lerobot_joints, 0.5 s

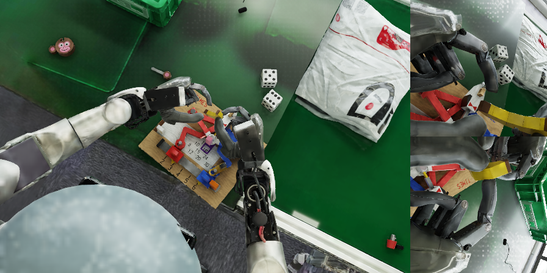R joints -29 5 35 -60 -1 -2 -11, 440 24 207, 4 100 -4, 100 -4 2, 8, tips 89 106 103, 39 128 129, 15 103 70, -4 109 76, -20 104 68. L joints -31 12 -37 -67 2 -9 -7, 444 71 180, -6 -95 -32, -100 7 -3, 26, tips 94 -107 96, 40 -141 133, 15 -102 70, -3 -112 70, -17 -107 70. Camera 141 -94 1157, 24 13 -96, 47 -88 0
{"right_j1.pos": -28.8, "right_j2.pos": 5.0, "right_j3.pos": 35.0, "right_j4.pos": -59.9, "right_j5.pos": -1.1, "right_j6.pos": -1.6, "right_j7.pos": -11.4, "right_grip.pos": 9, "right_thumb_x.pos": 88.7, "right_thumb_y.pos": 106.4, "right_thumb_z.pos": 102.7, "right_index_x.pos": 39.0, "right_index_y.pos": 127.8, "right_index_z.pos": 128.7, "right_middle_x.pos": 14.8, "right_middle_y.pos": 103.2, "right_middle_z.pos": 69.6, "right_ring_x.pos": -3.6, "right_ring_y.pos": 108.7, "right_ring_z.pos": 76.2, "right_little_x.pos": -19.6, "right_little_y.pos": 104.4, "right_little_z.pos": 68.1, "left_j1.pos": -30.9, "left_j2.pos": 12.2, "left_j3.pos": -37.2, "left_j4.pos": -67.4, "left_j5.pos": 2.1, "left_j6.pos": -8.7, "left_j7.pos": -7.3, "left_grip.pos": 29, "left_thumb_x.pos": 93.7, "left_thumb_y.pos": -106.8, "left_thumb_z.pos": 96.1, "left_index_x.pos": 40.4, "left_index_y.pos": -140.9, "left_index_z.pos": 132.6, "left_middle_x.pos": 15.2, "left_middle_y.pos": -101.6, "left_middle_z.pos": 70.0, "left_ring_x.pos": -2.6, "left_ring_y.pos": -112.0, "left_ring_z.pos": 70.2, "left_little_x.pos": -17.0, "left_little_y.pos": -107.0, "left_little_z.pos": 70.0}

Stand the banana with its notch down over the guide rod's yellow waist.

{"right_j1.pos": -28.8, "right_j2.pos": 5.0, "right_j3.pos": 35.0, "right_j4.pos": -59.9, "right_j5.pos": -1.1, "right_j6.pos": -1.5, "right_j7.pos": -11.4, "right_grip.pos": 0, "right_thumb_x.pos": 88.8, "right_thumb_y.pos": 106.3, "right_thumb_z.pos": 102.7, "right_index_x.pos": 39.0, "right_index_y.pos": 128.0, "right_index_z.pos": 128.7, "right_middle_x.pos": 14.8, "right_middle_y.pos": 103.2, "right_middle_z.pos": 69.7, "right_ring_x.pos": -3.6, "right_ring_y.pos": 108.7, "right_ring_z.pos": 76.2, "right_little_x.pos": -19.6, "right_little_y.pos": 104.4, "right_little_z.pos": 68.1, "left_j1.pos": -31.6, "left_j2.pos": 10.1, "left_j3.pos": -38.1, "left_j4.pos": -65.2, "left_j5.pos": 1.0, "left_j6.pos": -7.6, "left_j7.pos": -7.9, "left_grip.pos": 26, "left_thumb_x.pos": 93.7, "left_thumb_y.pos": -106.8, "left_thumb_z.pos": 96.1, "left_index_x.pos": 40.4, "left_index_y.pos": -140.9, "left_index_z.pos": 132.6, "left_middle_x.pos": 15.2, "left_middle_y.pos": -101.6, "left_middle_z.pos": 70.1, "left_ring_x.pos": -2.6, "left_ring_y.pos": -112.0, "left_ring_z.pos": 70.2, "left_little_x.pos": -17.0, "left_little_y.pos": -107.0, "left_little_z.pos": 70.0}
